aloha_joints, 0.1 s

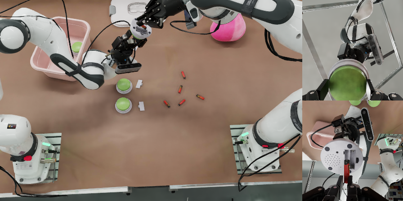R joints 35 -19 11 -126 61 136 100, 333 -9 487, -1 81 -59, -100 -1 -1, 9. L joints -4 45 -39 -124 -121 62 -69, 344 5 412, 1 -50 87, 37 -80 -47, 67. Camera -272 -23 1195, 39 -1 -92, -5 -100 -1
[-0.078, 0.793, -0.683, -2.166, -2.107, 1.083, -1.210, 0.79, 0.603, -0.328, 0.198, -2.205, 1.058, 2.372, 1.742, 0.11]

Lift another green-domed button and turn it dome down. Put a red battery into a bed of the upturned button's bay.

[-0.078, 0.793, -0.683, -2.167, -2.107, 1.083, -1.210, 0.33, 0.607, -0.313, 0.202, -2.211, 1.072, 2.393, 1.732, 0.00]
